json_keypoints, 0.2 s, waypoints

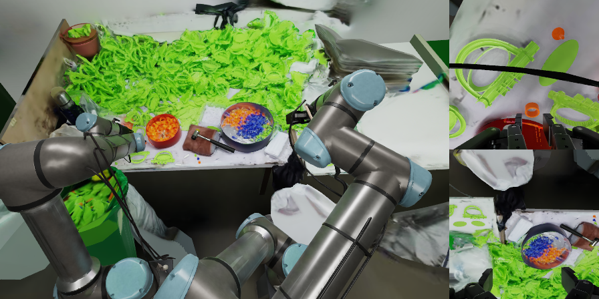R 371 -303 429, 47 1 -88, 0 100 1, 88. L 629 341 36, 31 -39 -87, 78 62 0, 30. Camera -99 -35 1037, 54 -2 -84, -7 -100 -2
{"right": {"points": [313.8, -304.2, 534.2, 370.5, -356.7, 427.8, 370.7, -249.1, 429.2]}, "left": {"points": [592.2, 387.8, 140.4, 649.1, 356.2, 36.4, 609.4, 325.0, 36.5]}}

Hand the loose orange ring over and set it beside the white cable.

{"left": {"points": [595.8, 383.3, 124.7, 653.0, 351.6, 20.9, 613.6, 320.5, 20.8]}}
